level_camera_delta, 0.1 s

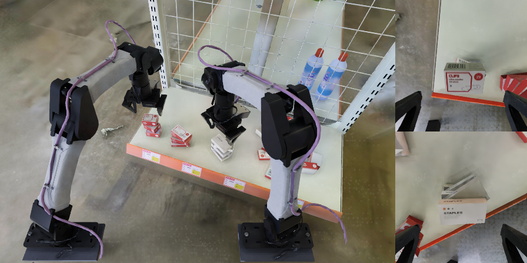R 84 678 501, 2 100 -7, 62 -7 -78, 90. L -179 682 603, 1 100 -1, 99 -1 -14, 90. Camera 789, 0 80 60, 100 0 0

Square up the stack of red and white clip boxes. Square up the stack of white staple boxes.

R499521501502500501500 L505521507503502499500
